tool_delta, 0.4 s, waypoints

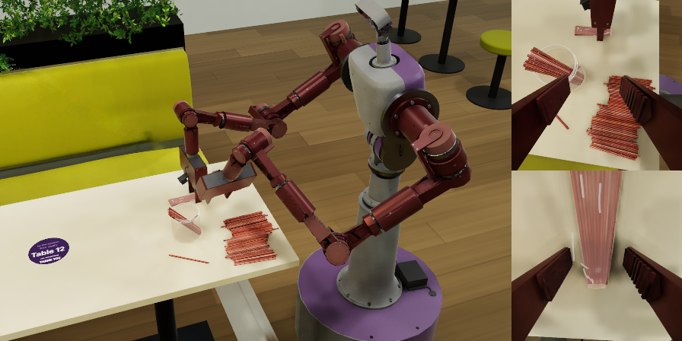R -211 1243 1670, 0 100 -1, -41 1 91, 56. L -118 1097 1462, -27 83 48, 88 1 47, 56. Base. Camera 1255, 0 56 83, 100 0 0

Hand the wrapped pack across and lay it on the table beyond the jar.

R500500500500500500494 L500500500500500500501 B500500500
